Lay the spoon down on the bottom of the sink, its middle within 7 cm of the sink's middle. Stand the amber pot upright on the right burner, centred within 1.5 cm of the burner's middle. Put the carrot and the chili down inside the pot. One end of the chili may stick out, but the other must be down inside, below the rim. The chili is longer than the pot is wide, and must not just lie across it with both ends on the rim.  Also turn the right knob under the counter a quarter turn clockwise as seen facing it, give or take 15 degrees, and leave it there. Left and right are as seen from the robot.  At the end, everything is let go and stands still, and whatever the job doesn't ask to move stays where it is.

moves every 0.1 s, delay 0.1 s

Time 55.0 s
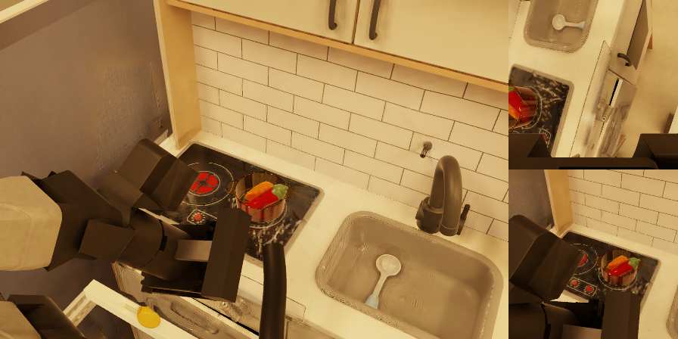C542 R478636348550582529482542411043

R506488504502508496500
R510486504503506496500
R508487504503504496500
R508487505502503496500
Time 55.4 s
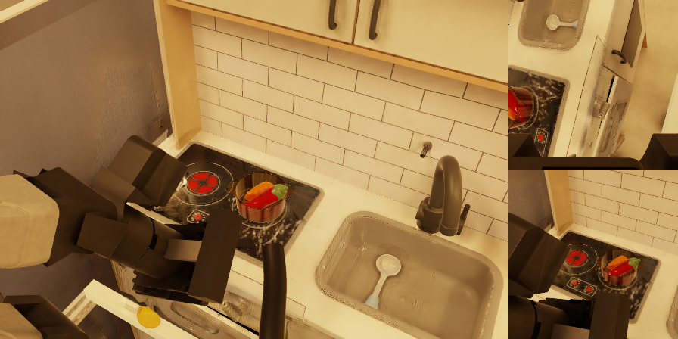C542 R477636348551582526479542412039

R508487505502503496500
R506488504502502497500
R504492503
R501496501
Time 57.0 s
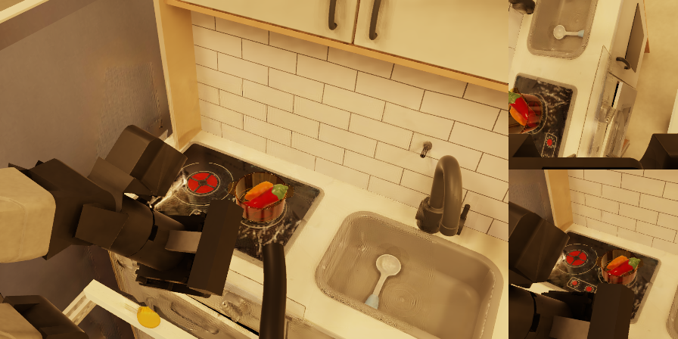C542 R479633349555580526478544413039

hold
hold
hold
hold
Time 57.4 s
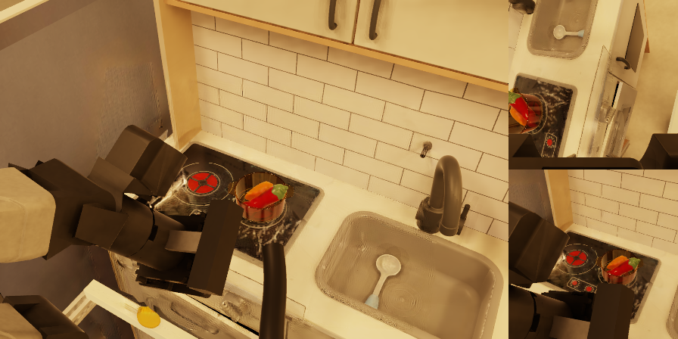C542 R479633349555580526478544413039

done
